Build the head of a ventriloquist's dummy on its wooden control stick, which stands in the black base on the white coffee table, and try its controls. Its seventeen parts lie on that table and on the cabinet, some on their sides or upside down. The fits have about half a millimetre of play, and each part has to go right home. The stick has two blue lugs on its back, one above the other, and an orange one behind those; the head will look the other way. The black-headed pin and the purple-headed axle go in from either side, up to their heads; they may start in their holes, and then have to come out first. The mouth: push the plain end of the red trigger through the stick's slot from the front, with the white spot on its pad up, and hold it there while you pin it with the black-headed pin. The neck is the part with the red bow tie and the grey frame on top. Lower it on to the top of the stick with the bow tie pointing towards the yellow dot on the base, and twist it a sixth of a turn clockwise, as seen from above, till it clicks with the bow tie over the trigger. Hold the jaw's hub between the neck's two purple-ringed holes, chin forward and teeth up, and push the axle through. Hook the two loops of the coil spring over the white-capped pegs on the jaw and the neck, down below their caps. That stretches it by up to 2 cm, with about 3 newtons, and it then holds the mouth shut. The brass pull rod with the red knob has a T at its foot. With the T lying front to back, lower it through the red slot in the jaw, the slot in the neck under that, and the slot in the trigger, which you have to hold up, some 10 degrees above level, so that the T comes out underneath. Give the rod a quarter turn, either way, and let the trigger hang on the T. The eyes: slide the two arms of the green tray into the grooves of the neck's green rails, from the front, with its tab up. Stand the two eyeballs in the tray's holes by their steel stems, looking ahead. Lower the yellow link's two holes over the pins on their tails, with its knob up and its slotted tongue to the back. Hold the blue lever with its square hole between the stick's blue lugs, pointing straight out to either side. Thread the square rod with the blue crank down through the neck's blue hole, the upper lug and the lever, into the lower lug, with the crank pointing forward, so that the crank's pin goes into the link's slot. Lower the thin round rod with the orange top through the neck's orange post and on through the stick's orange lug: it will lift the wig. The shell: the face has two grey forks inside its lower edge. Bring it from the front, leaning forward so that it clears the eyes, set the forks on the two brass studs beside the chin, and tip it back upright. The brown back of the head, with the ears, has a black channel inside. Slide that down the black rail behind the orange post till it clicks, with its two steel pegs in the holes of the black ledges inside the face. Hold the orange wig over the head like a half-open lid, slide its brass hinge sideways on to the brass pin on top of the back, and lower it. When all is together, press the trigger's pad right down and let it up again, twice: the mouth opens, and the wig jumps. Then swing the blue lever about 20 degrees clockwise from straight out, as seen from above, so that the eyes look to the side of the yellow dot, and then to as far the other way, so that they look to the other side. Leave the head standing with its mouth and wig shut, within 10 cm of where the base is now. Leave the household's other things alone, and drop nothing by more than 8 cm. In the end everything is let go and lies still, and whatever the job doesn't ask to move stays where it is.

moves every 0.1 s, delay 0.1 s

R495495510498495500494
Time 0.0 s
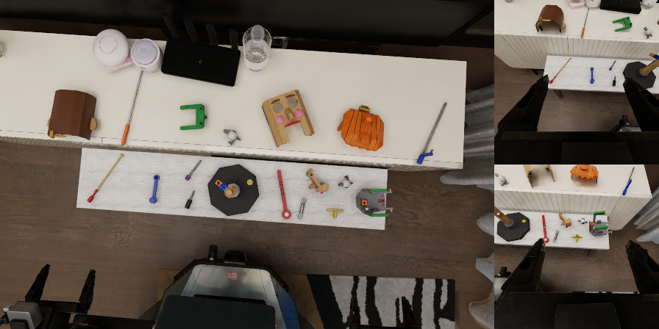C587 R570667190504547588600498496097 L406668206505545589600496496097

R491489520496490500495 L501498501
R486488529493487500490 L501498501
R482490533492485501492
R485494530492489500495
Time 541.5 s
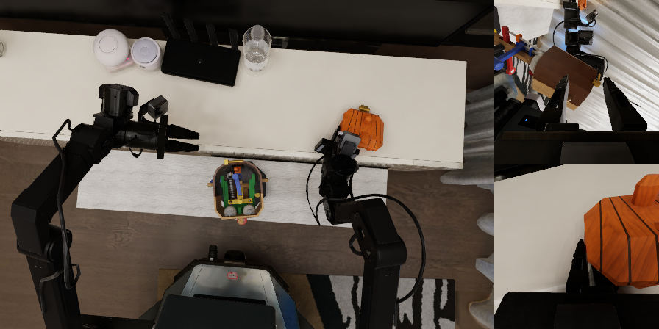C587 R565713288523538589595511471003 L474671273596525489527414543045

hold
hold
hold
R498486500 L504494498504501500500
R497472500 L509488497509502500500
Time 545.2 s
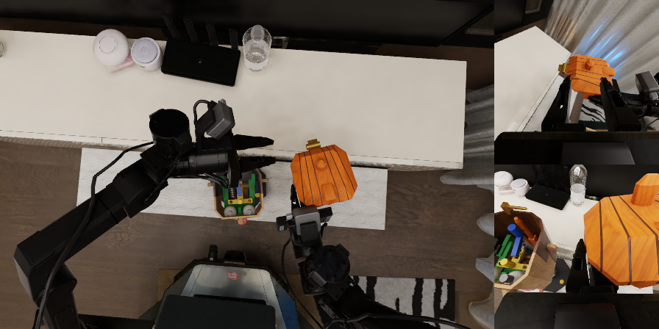C587 R525658249483535592598499519003 L517639264598516511518448416037

L523505488510501500500
L517503492508501499500
L513503493506501499500
L510504494505500500500
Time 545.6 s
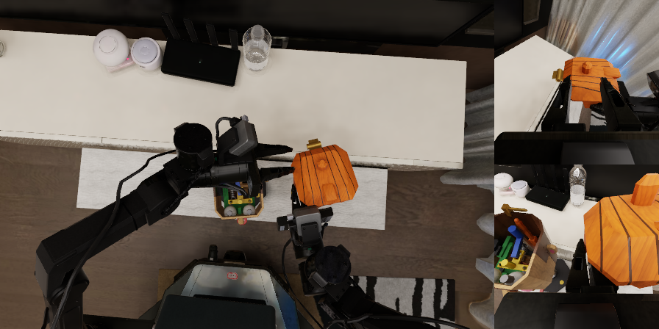C587 R525657249483535592598499518003 L523640261598514512517458411037

L510504493504500500500
L509503493
L508503494503501500500
L508503495503500500500
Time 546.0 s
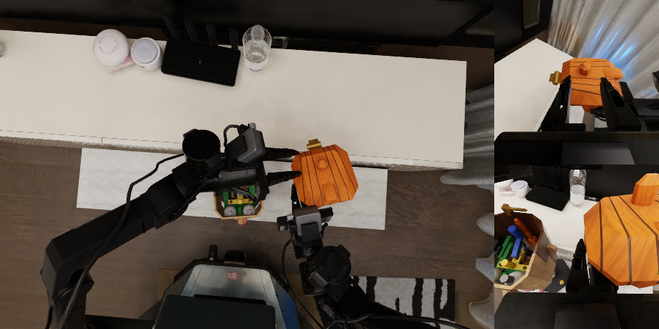C587 R525657249483535592598499518003 L526641260598514513518462409037

L508503495503500500500
L506502495
L503501497
L502500499
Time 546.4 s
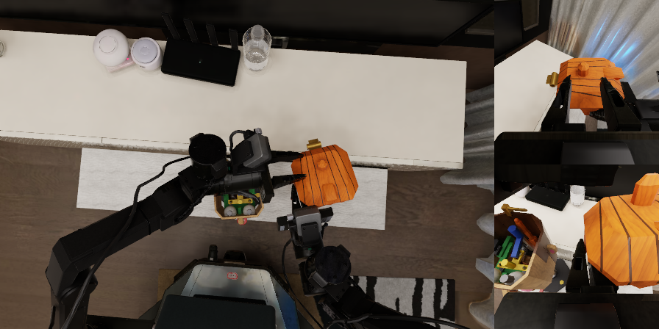C587 R525657249483535592598499518003 L528642259598513514518464408037

hold
hold
L501500498
hold
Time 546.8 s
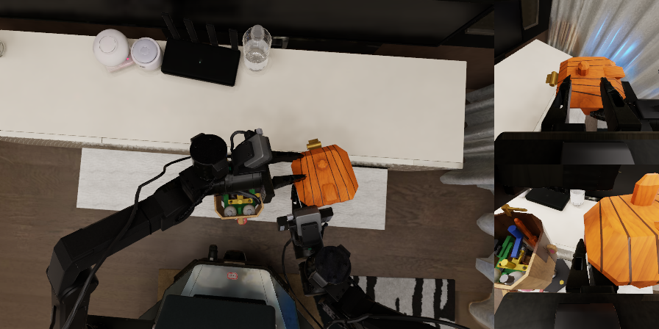C587 R525657249483535592598499518003 L528643258598514514518464408037

hold
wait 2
L507502502
L513504503
L515505503
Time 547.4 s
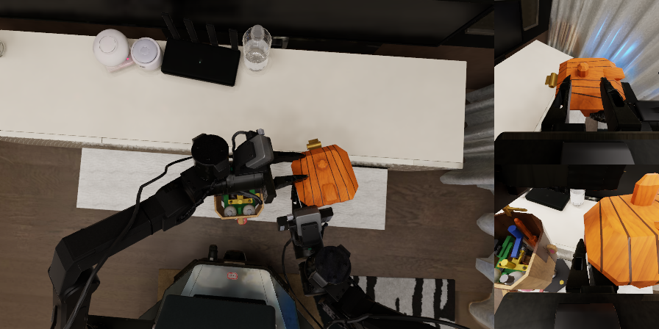C587 R525657249483535592598499518003 L531643259598513514518465408037

L513505502
L510503502
L509501501
L506501500
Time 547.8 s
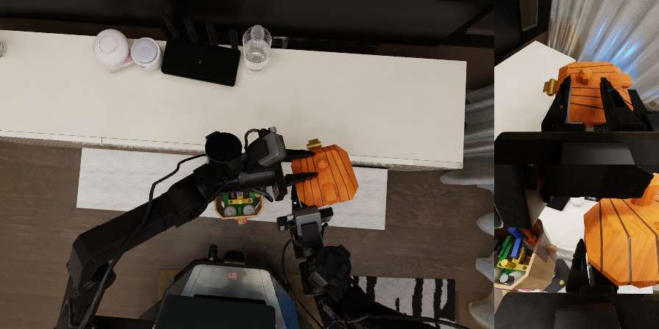C587 R525657249483535592598499518003 L534644260598513514518465408037

L506501500
L506502501
L508502501
L508503500
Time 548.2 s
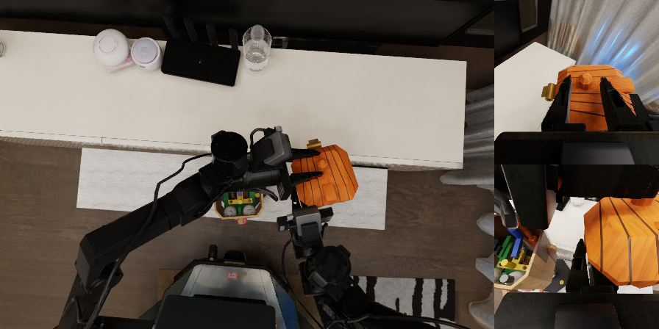C587 R525657249483535592598499518003 L537644260598513514518465408037

L505502500
L502501500
hold
hold
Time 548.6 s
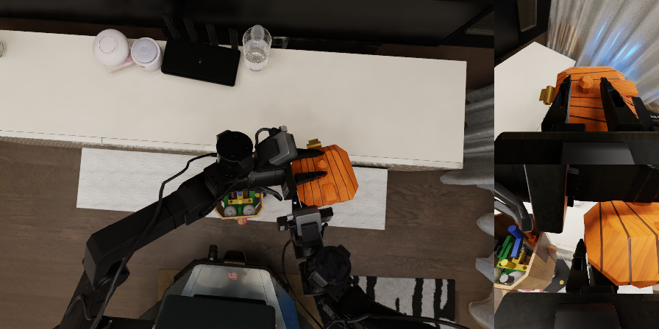C587 R525657249483535592598499518003 L538644260598513514517465408037

hold
hold
L500501500500500499463
L500501500500500499463
L499501500500500500477
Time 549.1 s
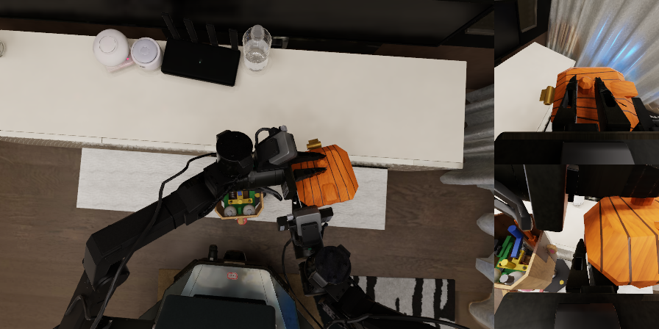C587 R525657249483535592598499518003 L538644260598513514517465408020

L499501500500500500483
L500500500500500500483
L500501500500500500483
hold
